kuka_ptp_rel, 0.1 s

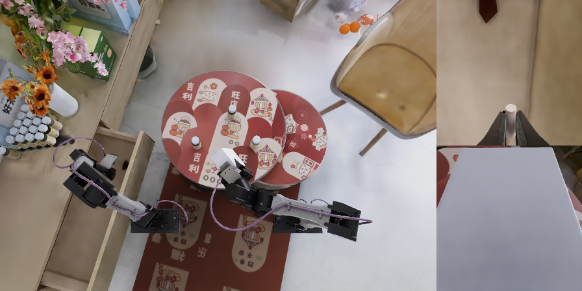R joints 74 76 43 -11 41 5, 200 -14 174, 78 35 -52, 58 -72 39, 55. L joints 51 116 60 -41 0 66, 185 536 -34, -7 -10 -99, -26 -96 11, 7. Camera 6 31 1262, 25 0 -97, 0 -100 0

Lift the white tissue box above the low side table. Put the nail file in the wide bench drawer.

R: PTP_REL {A1 -0.12, A2 -0.15, A3 -0.35, A4 0.33, A5 -0.21, A6 -0.19}
R: GRIP(14.6)
L: PTP_REL {A1 0.01, A2 1.52, A3 -0.48, A4 1.77, A5 -0.12, A6 0.16}
L: GRIP(0.0)
